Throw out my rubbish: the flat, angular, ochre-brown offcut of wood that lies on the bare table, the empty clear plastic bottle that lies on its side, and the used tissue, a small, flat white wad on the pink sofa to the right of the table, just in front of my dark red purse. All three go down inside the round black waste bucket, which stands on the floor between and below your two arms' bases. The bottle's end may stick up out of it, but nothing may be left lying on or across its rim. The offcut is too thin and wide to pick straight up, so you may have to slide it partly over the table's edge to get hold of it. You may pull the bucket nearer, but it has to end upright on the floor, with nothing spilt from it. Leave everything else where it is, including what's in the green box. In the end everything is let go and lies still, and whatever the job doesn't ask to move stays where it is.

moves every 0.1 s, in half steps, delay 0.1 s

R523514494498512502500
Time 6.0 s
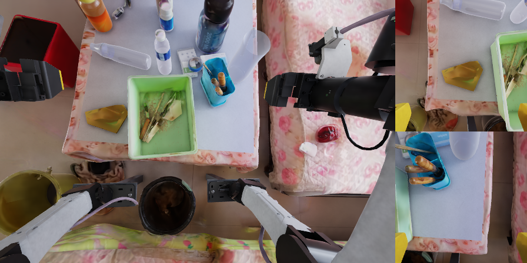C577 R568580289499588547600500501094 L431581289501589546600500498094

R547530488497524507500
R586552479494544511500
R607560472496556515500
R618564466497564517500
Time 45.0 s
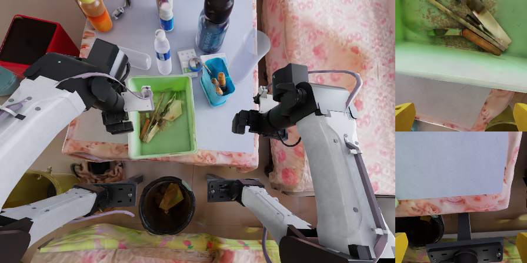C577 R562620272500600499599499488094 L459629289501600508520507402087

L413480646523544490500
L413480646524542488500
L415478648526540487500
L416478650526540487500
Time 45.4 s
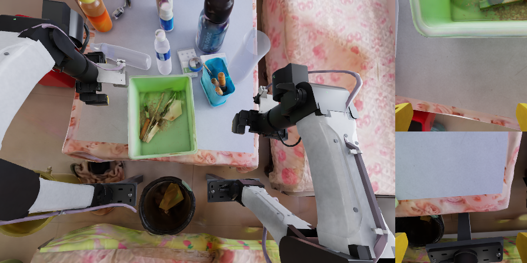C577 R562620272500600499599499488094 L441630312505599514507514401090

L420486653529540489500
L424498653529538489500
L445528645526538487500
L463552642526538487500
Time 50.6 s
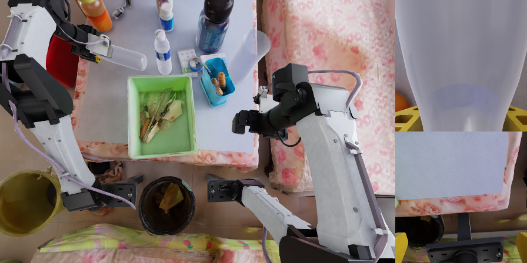C577 R562620272500600499599499488094 L424650356524593527476532408054

L495310410512496500490
L518356375502488500490
L532394351494480499490
L544436338488474500490
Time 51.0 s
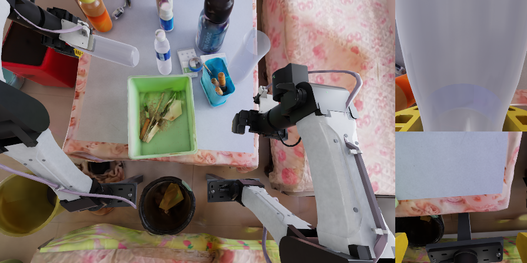C577 R562620272500600499599499488094 L424625340523593528478533408054

L548460340488470500490
L567476341486470500490
L577480345486470500490
L587482354488470500490
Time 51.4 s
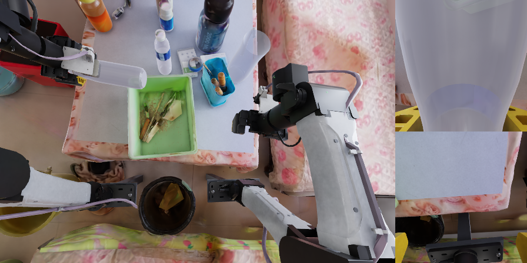C577 R562620272500600499599499488094 L433621314519596521488523403054

L594484358488468500490
L603488365486466500490
L608492368484462501490
L610496372482460501490
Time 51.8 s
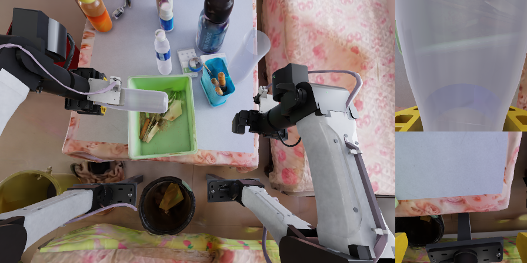C577 R562620272500600499599499488094 L452619291516598515496515401054

L608500372482456501490
L597502368482454501490
L588502361482450501490
L570502352485450505490
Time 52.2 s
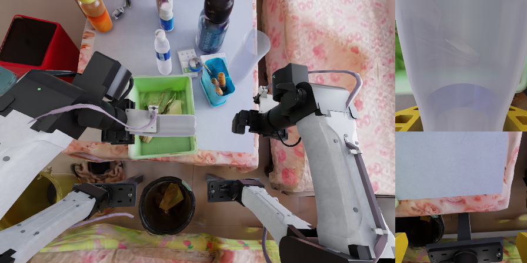C577 R562620272500600499599499488094 L472619270513599506504505400054

L559504346485450509490
L538506341489452516490
L524506342491452522490
L506508343496452525490
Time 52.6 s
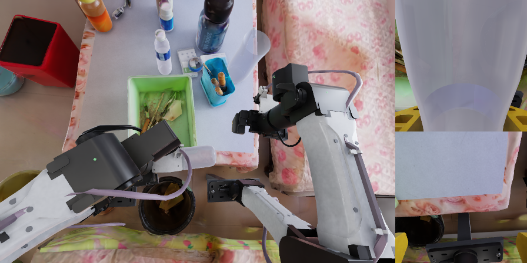C577 R562620272500600499599499488094 L485620243505600498513497401054

L496508343498452525490
L486518344498450527490
L482528345497450529490
L477552354495450533490
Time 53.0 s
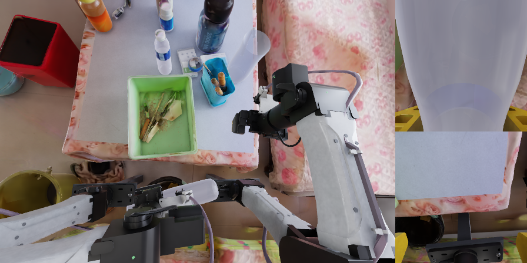C577 R562620272500600499599499488094 L487621215491600496522498402054

L474572358492452536490
L468608384488460547490
L460630405481468558490
L454646441480478560490
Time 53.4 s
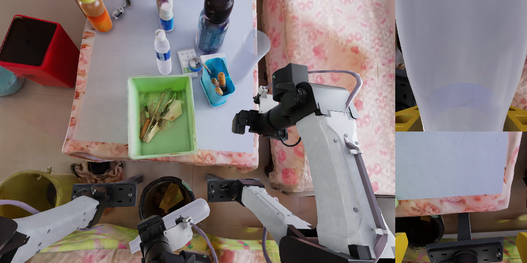C577 R562620272500600499599499488094 L486636193473596490536500407054

L453648459477486557490
L456624477479492546490
L462600488480494538490
L473552496486494523490
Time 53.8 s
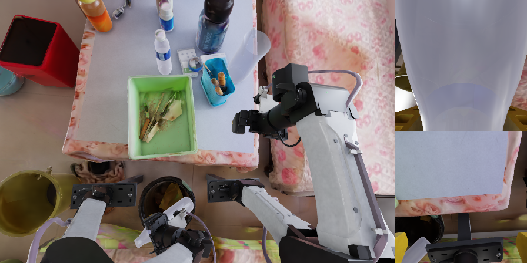C577 R562620272500600499599499488094 L481661186449584480541503409054

L482518499490496512490
L488496500493496505490
L492496501494496503490
L490496504
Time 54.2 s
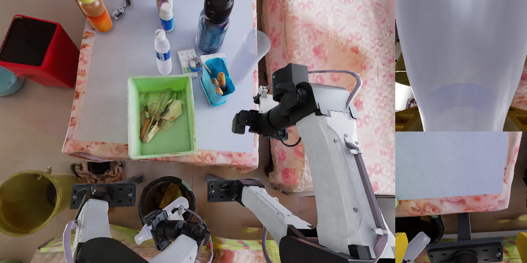C577 R562620272500600499599499488094 L479666185444579476541502409054

L490496504
L490496504
L496496501
hold
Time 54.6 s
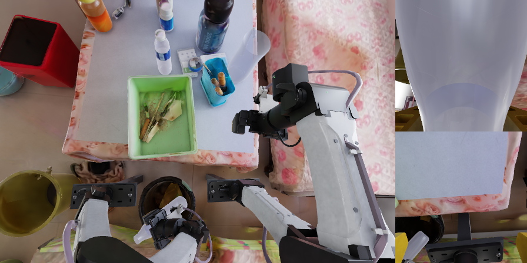C577 R562620272500600499599499488094 L478666186443578475542502409054

hold
hold
hold
hold
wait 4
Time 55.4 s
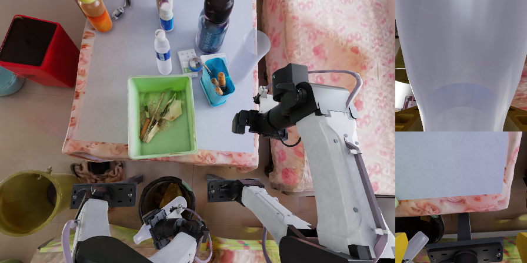C577 R562620272500600499599499488094 L478666186443578474543501409054

hold
hold
L500530500
L500560500
L494606501
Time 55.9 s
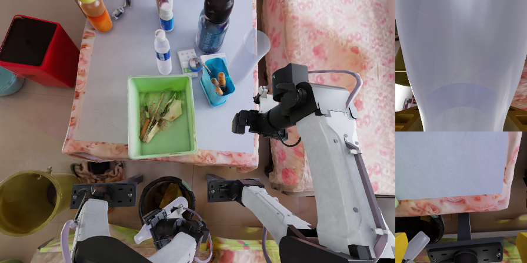C577 R562620272500600499599499488094 L480667185446580473542498409054

L479640506504500512490
L471656509506500513490
L471658507506500513490
L478652504504500512490
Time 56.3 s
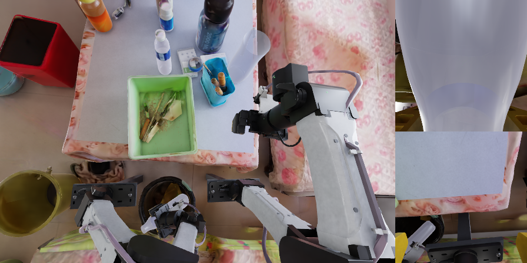C577 R562620272500600499599499488094 L479690185446580473542498409054

L490648500503500508490
L496622499
L494600499
L492582499
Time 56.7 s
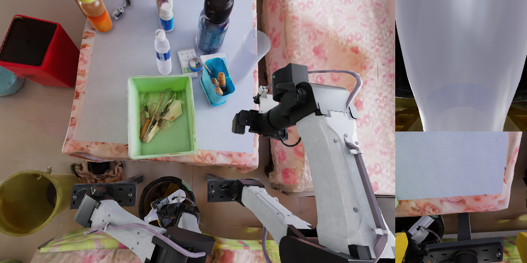C577 R562620272500600499599499488094 L478711186444579474542500409054

L492578499
L490556500
L486534502
L490520502
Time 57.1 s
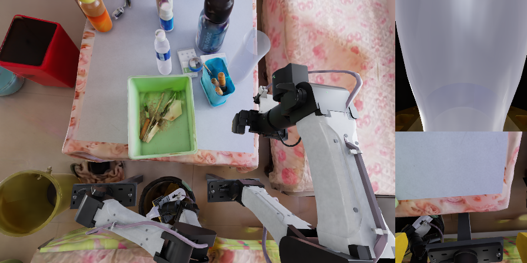C577 R562620272500600499599499488094 L478720186444579474542500409054

L490518500
L490518500
L490518500
L490514502
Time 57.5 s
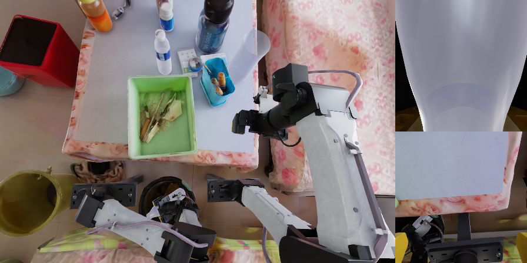C577 R562620272500600499599499488094 L478721186444579474543500409054

L492510501
L496504499
hold
hold
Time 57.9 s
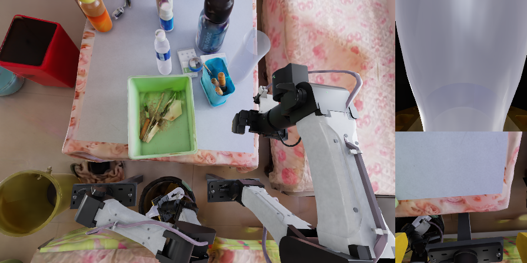C577 R562620272500600499599499488094 L477722186443578474543501410054

hold
L500500500500500500531
L500500500500500500531
L500500500500500500524
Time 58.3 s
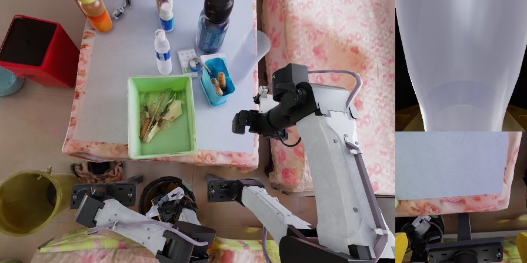C577 R562620272500600499599499488094 L477722186443578474543501410071

hold
hold
hold
L500470500
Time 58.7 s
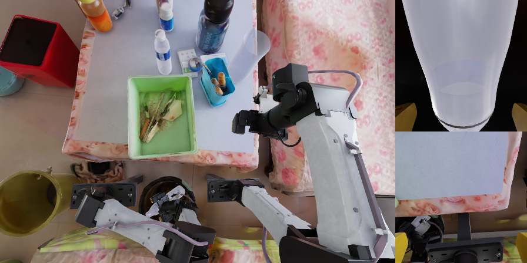C577 R562620272500600499599499488094 L477722186443578474543501410084

L500440500
L504402497
L513376496
L525356492497500492500
L521346494497500492500
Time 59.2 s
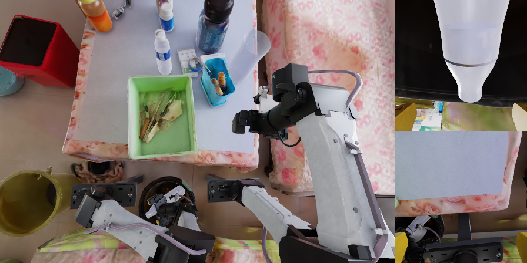C577 R562620272500600499599499488094 L476708187441577475543503410084

L520340497497500492500
L518342497497500492500
L516366499497502492500
L512390500497502492500
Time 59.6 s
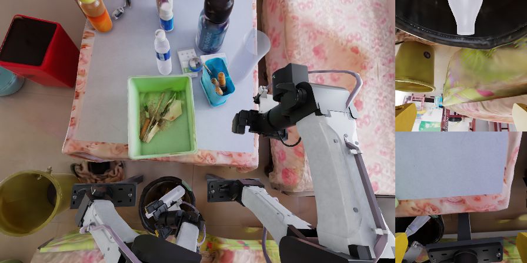C577 R562620272500600499599499488094 L478683186441577474543503410084

L507434503497502494500
L507466503497502494500
L505484503497502494500
L505486503
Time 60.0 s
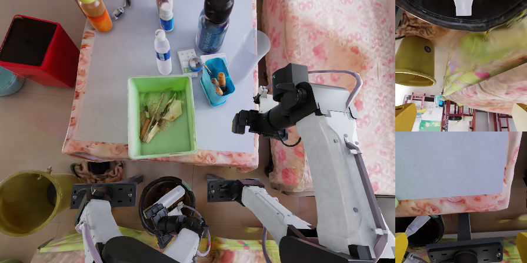C577 R562620272500600499599499488094 L479673185442577474543503410084

L505486503
L505486503
L503488504
L501492504
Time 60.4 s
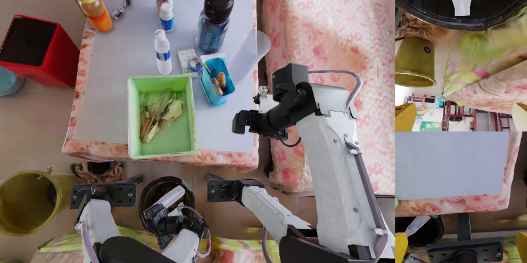C577 R562620272500600499599499488094 L479672185443578474543501410084

L497498505
L495500505
L497500505
hold
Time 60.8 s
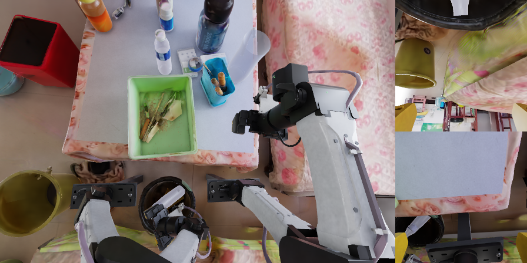C577 R562620272500600499599499488094 L479672185443578474542500409084

hold
hold
hold
hold
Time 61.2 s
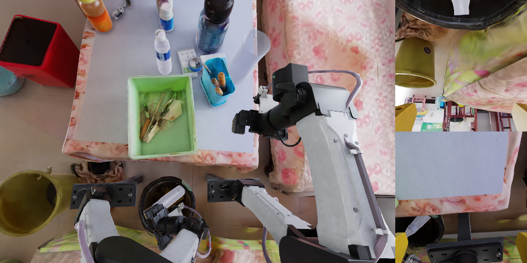C577 R562620272500600499599499488094 L479672185443578474542500409084

hold
hold
hold
hold
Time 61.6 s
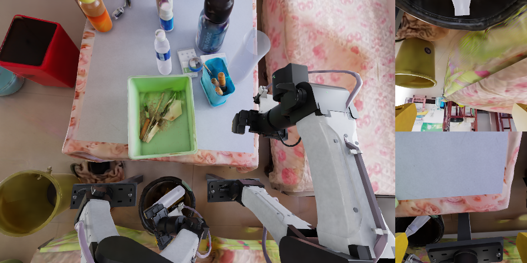C577 R562620272500600499599499488094 L479672186443578474542501409084

hold
hold
hold
hold
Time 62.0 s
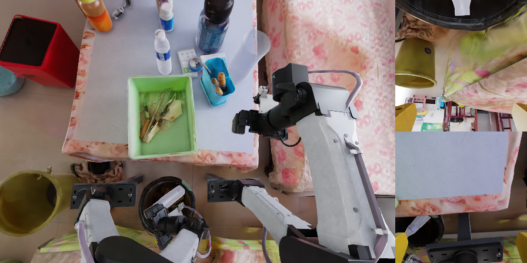C577 R562620272500600499599499488094 L479672186443578474542501409084

done
